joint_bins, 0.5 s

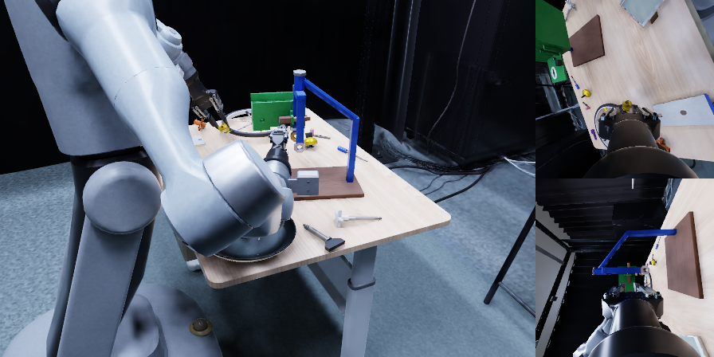R joints -33 34 -49 102 129 -3 -35, 387 17 183, 48 88 4, 1 4 -100, 26. L joints 146 -6 -74 -120 24 10 21, 343 364 66, 50 -13 -86, -78 37 -51, 27. Camera -24 -905 628, 33 81 -49, 93 -38 -1

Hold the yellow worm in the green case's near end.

128 128 128 128 128 128 128 64 139 150 135 116 196 154 144 40
